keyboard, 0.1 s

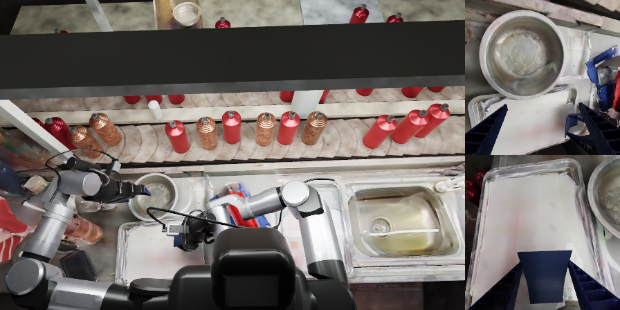R -230 1158 194, -65 76 -9, -7 6 100, 60. L -374 1055 326, 33 93 18, 93 -35 14, 97. Camera 1258, -2 91 42, 100 2 0

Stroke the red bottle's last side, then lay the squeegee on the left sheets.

R> a5 f9 s5 q1 j1 x41 L> a5 r2 s1 j1
